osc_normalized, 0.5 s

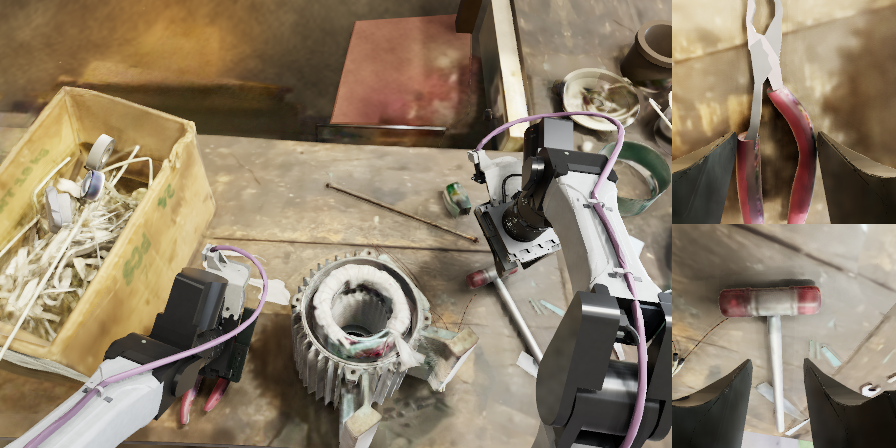R 392 -279 80, 15 3 -99, 40 -92 3, 39. L 254 156 22, 48 -11 -87, -23 -97 0, 60. Camera 30 -11 839, 48 0 -88, 4 -100 2

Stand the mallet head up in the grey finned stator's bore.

[-0.002, 0.000, -0.006, 0.009, 0.001, -0.005, 0.13, 0.002, 0.000, 0.000, 0.000, 0.000, 0.000, 0.57]
